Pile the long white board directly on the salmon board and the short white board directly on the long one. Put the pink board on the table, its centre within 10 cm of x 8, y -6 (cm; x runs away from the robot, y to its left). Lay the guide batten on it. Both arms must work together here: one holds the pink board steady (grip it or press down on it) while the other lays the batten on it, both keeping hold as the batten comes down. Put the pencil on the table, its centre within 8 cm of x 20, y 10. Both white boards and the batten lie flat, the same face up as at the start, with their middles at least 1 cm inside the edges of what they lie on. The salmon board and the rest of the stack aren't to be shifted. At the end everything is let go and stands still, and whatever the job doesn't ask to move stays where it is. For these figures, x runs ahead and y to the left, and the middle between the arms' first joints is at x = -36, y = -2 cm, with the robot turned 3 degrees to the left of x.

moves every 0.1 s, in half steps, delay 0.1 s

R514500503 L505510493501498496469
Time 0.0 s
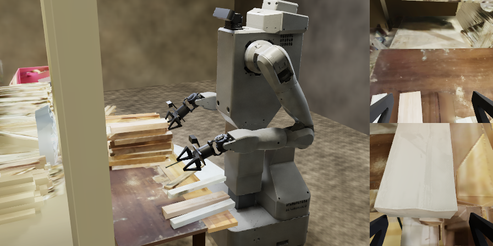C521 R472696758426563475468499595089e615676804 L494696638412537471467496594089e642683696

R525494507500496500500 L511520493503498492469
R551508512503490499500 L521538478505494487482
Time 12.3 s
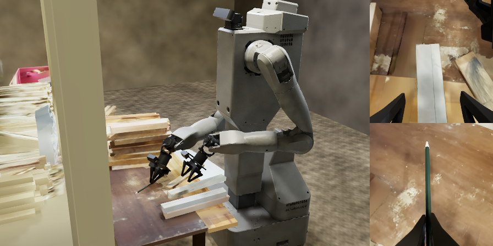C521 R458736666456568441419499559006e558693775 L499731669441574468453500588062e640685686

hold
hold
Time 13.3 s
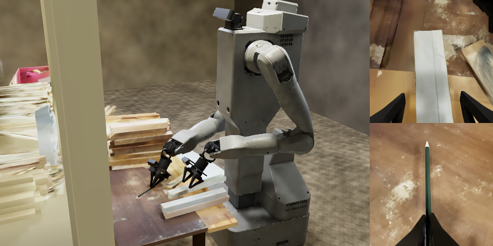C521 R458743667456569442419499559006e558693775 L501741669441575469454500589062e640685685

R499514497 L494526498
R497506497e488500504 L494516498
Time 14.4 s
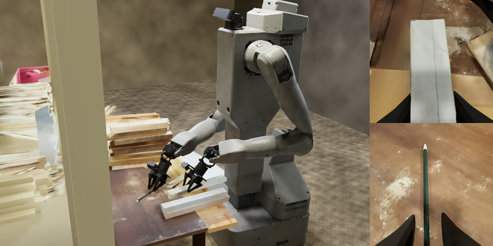C521 R457746667456568441420500560029e556693775 L500746669441575470455500589043e639685683

R501472498495500502500 L494456476
R500460500494500504500 L488438453
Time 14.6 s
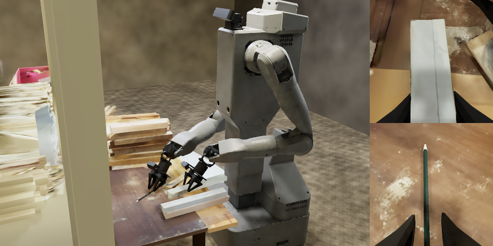C521 R457745666456568441420500560029e556693776 L500744669442576471456500590043e639685683

R502454501493500506500 L484444432
R503460503493500506500 L479456429
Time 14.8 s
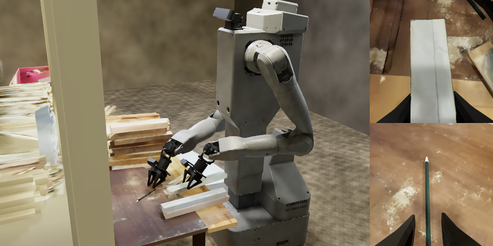C521 R457739665455565439420500559029e557693776 L499739664442576471455500589043e639685681

R505462504494500504500 L477464434
R502478505 L484476462
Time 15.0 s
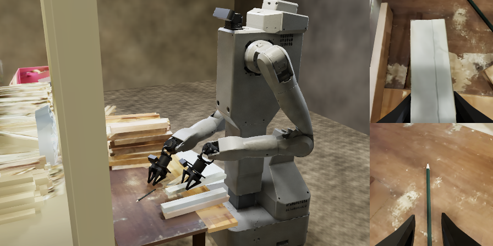C521 R458736665454563438419499559029e558693777 L498736656442576469454501589043e637686678

R500474504495500502500 L484472462
R499464504494500504500 L484470450
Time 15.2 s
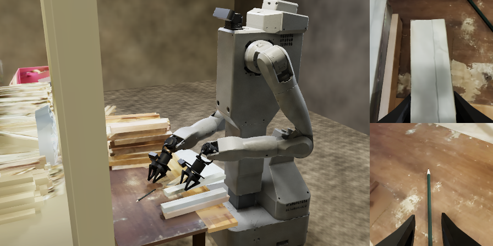C521 R457732665453561437419499559029e559693778 L497734652442575469454501589043e636686676

R500460504494500504500 L479464441e484500445
R501474503 L483470449e490498447
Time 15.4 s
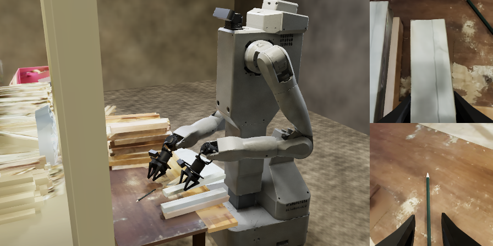C521 R457729666452560436420499559029e559693779 L495732649442576472455499589043e635686673

R501482503497500503500 L484472456
R501484503 L489476460
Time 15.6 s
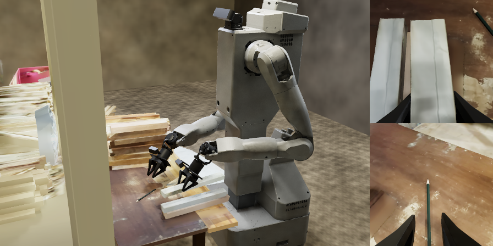C521 R457726665451558435420499559029e559693779 L494730643442576470455500589043e634686668

R503486503497500501500 L490476464
R500488504 L488476468e493494455
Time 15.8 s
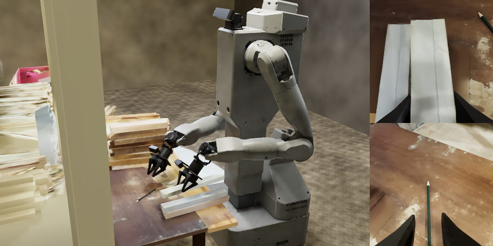C521 R457724665451557434419499559029e560693779 L494729640442576470455501589043e633686666

R501488503497500501500 L488478470e493492449
R501492503 L491480473
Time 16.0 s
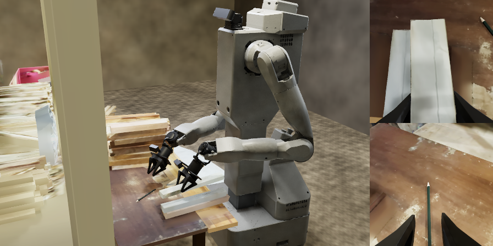C521 R457723666451556434420499559029e560693780 L492727636442576471455500589043e632686662

R501496503 L492484480
R501496503 L494488487
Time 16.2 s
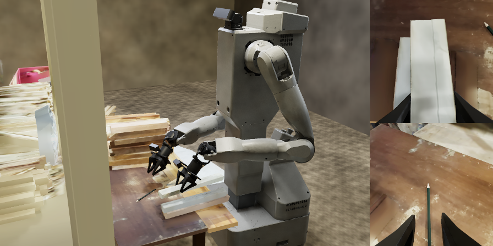C521 R457722666450556433420499559029e560693780 L492725634442575470455501589043e632685658

R501496503497500501500 L493490489e497490461
R501494503 L494488483e498488452
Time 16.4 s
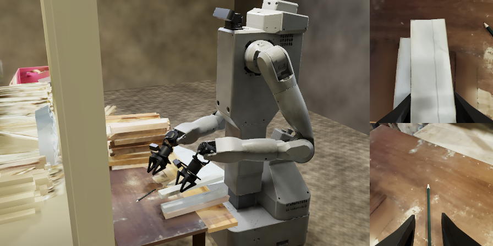C521 R457722665450555433420499559029e560693780 L492725634442576471455500589043e632685657

R503496503 L493484472
R503498503 L495488479
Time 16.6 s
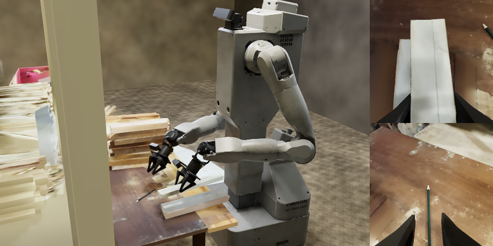C521 R457721666450555433420499559029e560693780 L491725632441576471456500590043e631684652

L496492494
L497496501e500496487
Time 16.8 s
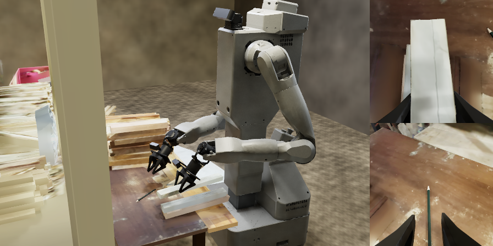C521 R457721665450554433420499559029e560693780 L491724630441575470455501589043e631684651

Le502496488
L499494497
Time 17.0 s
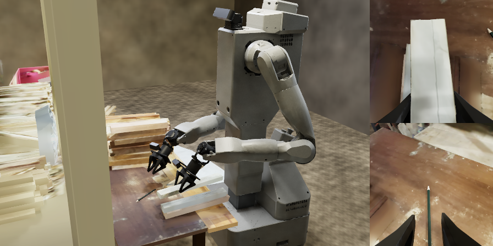C521 R457721666450555433420500559029e560693780 L491724631441575470455500589043e631684651

L499496497
L499496497
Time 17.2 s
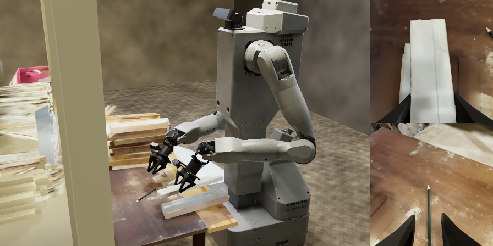C521 R458721666450555433420500559029e561693780 L491724631441575470455500589043e631684650

hold
hold
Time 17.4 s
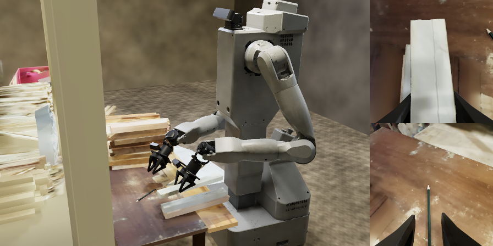C521 R458721666450555433420500559029e561693780 L491723631441575470455500589043e631683650

R497492508500502500540 L505510491
R496484516500504500540 L509520480499504502490
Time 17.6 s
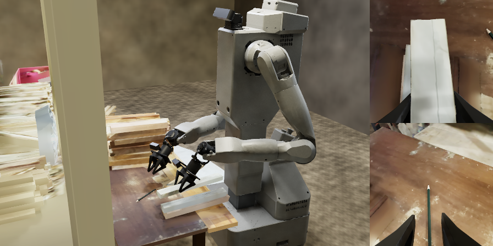C521 R458721666450555433420500560036e561693780 L491723630441575470455500589043e631683650

R492466533499510502540 L516534468500508500490e518474445
R490454545499514502522 L522540457497508497490e519468437
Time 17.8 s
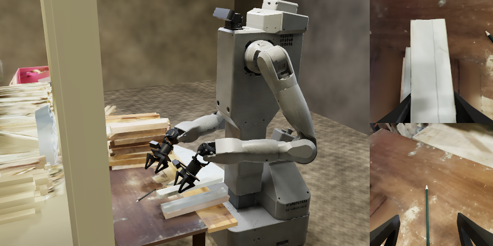C521 R457718668449555434421500561069e562693781 L490724629439574472457499590043e632682647

R495468532500510500510 L520530469498504495490
R495468530500508500500 L513524483
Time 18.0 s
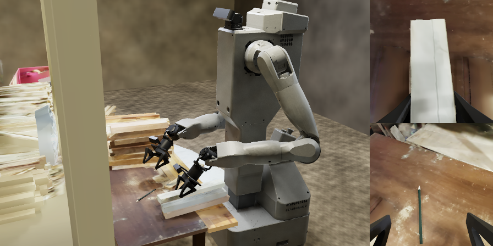C521 R456714673445554436424500565083e564693782 L492728624439574472459500591043e633679641

R491456541500512500500 L507526498
R493458542500512500500 L507526498502502501490e504490482
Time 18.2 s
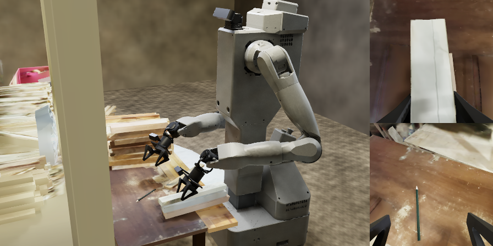C521 R456712674445555437425500566084e565693782 L493729622440574471458501591043e634679640

R492454540499512502500 L505520498e502490482
R493452542497514501500 L504514495
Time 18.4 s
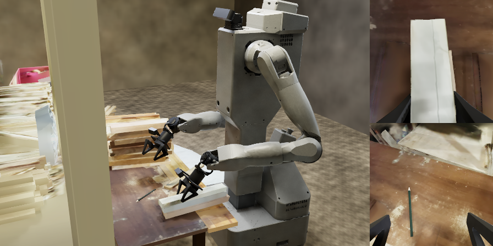C521 R454705681441554440429499570084e567693784 L494732623439574473459500591043e634678639

R494460538498512499500 L500508494
R494458540500512500500 L499504497500500500517
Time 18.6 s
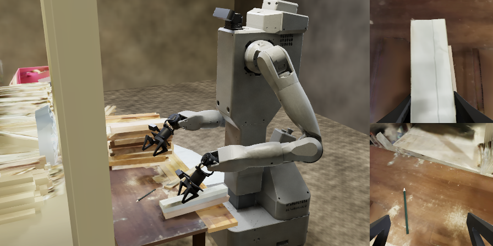C521 R453703684439554442431499572084e568693784 L494733624439575473460500592043e635677638

R491450541499514502500 L501504498500500500517
R491454537497512501500 L501504498500500500516
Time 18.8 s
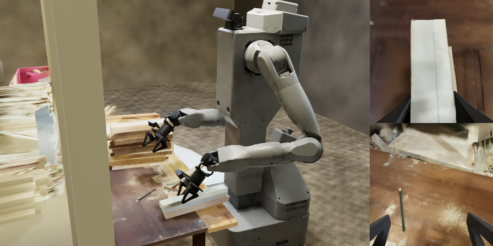C521 R452698690436555446435499576084e570693784 L494733623439574473459500591050e634677638

R494460540498512499500 L503506499
R491456548500514500500 L503506499
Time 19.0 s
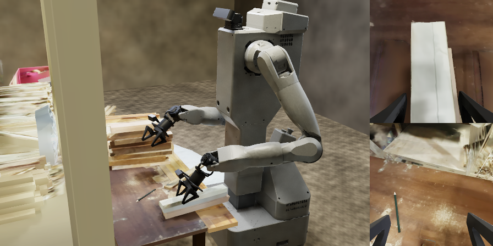C521 R451692694434554448438500579084e572693784 L493733623439574473459500591058e634677638

R492464544499514502500e509500505 L502504501e499494487
R492462544499512502500e505500508 L502492501e499492485
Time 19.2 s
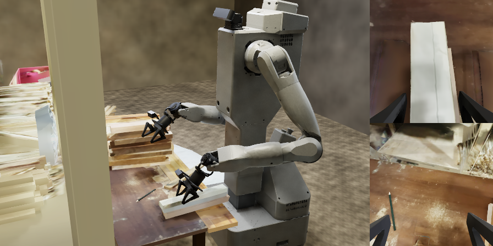C521 R450689699431554452443500582084e573692783 L493733623438574473460500591059e634677637

R489462553500512500500 L501478496
R488468551500512500500 L502480501
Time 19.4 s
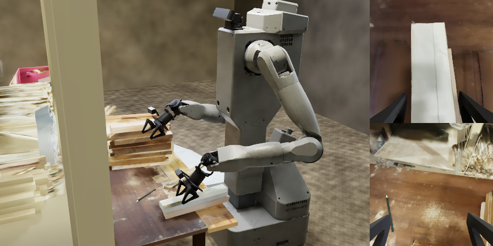C521 R450686703429554454445500584084e574692784 L493732623438574473460500592059e634677636

R488470551499514502500 L498464516
R490472556499514502500 L496452528
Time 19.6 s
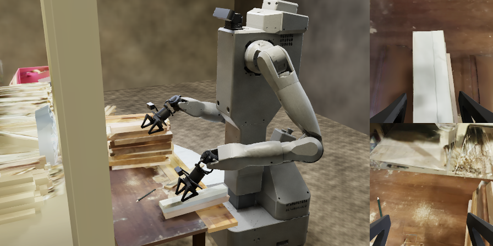C521 R447682710427553458450499587084e574692784 L493729623438574473460500592059e634676636

R495478549500510500500e459498589 L493452531503502499500
R491482554502510501500e450496601 L488480551503502499531e486508503
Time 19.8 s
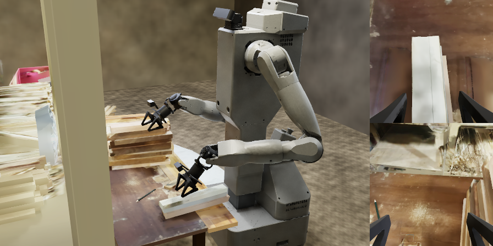C521 R447680714425553460454501589084e574692787 L492723625439574473460501592059e634677636

R484484567504510501500e457494593 L482500566503502499531e478514513
R481480570503510503500e474492565 L479506575503504499517
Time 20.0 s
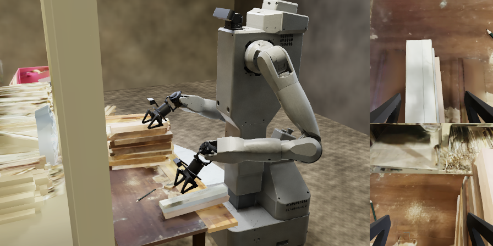C521 R447679719424554463457501590084e571692795 L491721629439574473460501592079e633678637

R485484565501510503500 L478506573
R489494560502510501500 L476508572503502499500
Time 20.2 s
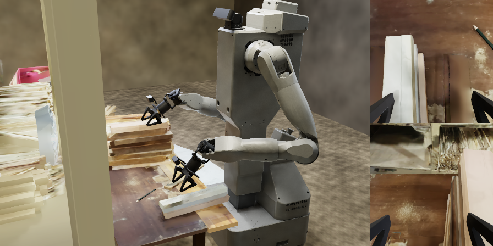C521 R444677727422553466460500592084e569691801 L489723637439575474462501592088e630680639

R492504557501510498500 L476508572
R491504554500510500500e501490545 L479508569501502498500
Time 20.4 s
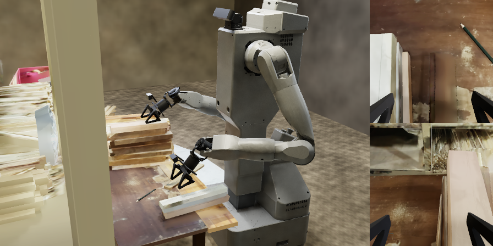C521 R443676732421553469463500593084e570691803 L487723644439575476463500593088e628682643

R490504552500508500500e495488554 L483512570
R490502552502506501500 L484514573503502499500
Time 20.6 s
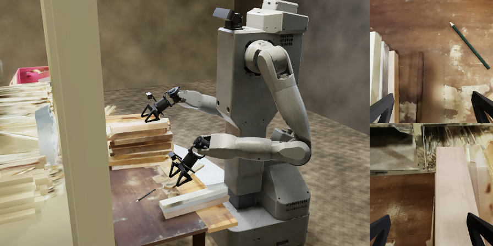C521 R443677738421554471466501594084e570690807 L485724650439575476463501593088e625684647

R491500541502506501500 L486518572
R497500520499504502500e494490534 L490522569501502498500e487520564
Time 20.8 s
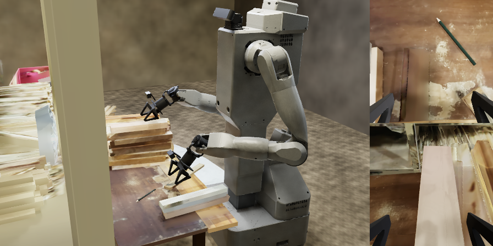C521 R441677744420554474469499595084e570689811 L484725658439576477465500594088e623686651

R498502510e487488542 L490522569e488520568
R498500512 L493522572
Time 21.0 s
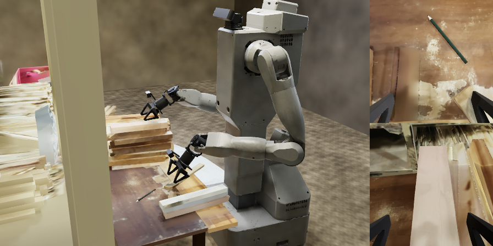C521 R441677745420554474470501595084e570688813 L482726663439575476465502594088e622688656

R497500508 L499520561
Re483492528 L499518542
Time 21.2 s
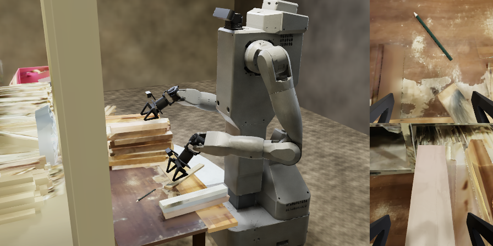C521 R441677746420553474469500595084e568687817 L481728669439576478466500594088e621689660

Re476488536 L498512529e499508542
L499512525e501506545
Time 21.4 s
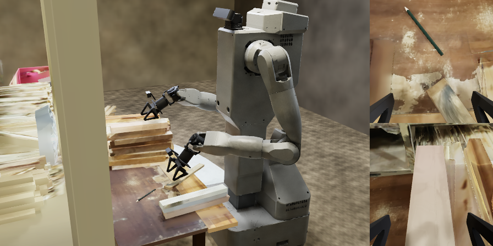C521 R441678746420554474470501595084e568686818 L481730674439576477466501594088e620690664

R496496505 L502510530
Re477486534 L504514529
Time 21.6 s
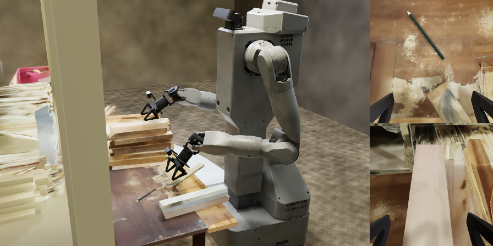C521 R441678746419553475470499595084e566685821 L480729675439575476464501593088e620690667

Re468480548 L504512523
R497498503 L503510520501502498500e503502531
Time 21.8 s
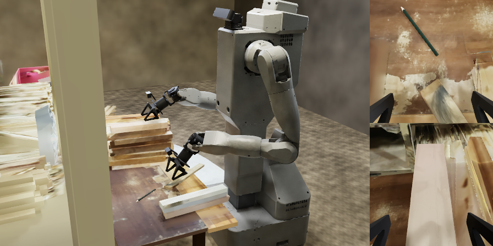C521 R441678746420554474470501595084e566685823 L480730677439576477465501594088e620690669

R496496505 L501508520e504502536
Re474484531 L505512527
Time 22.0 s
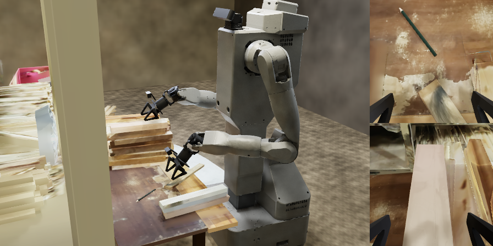C521 R441678747419553475470499595084e563683826 L479730678438575476466501594088e620691671

Re475484533 L505510517
L504506508
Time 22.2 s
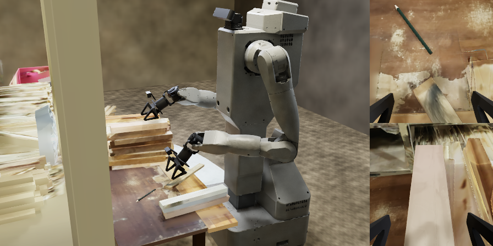C521 R441678746419553475470500595084e563683827 L479731680439576477466501594088e620691673

R497498503 L504506506
L505504504
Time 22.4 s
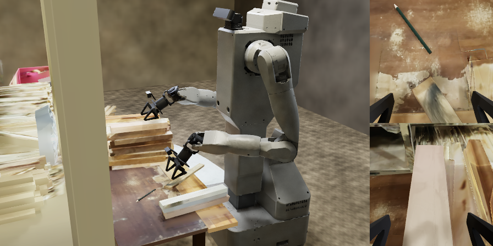C521 R441677747419553475470499595084e561682830 L479731680439576477466501594088e620691673

L504504501
L503502503
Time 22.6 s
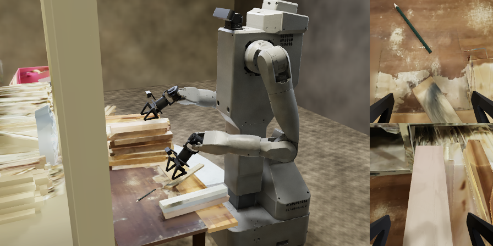C521 R441677747419553475470500595084e561682829 L480732680439576477466501594088e620691674

hold
hold
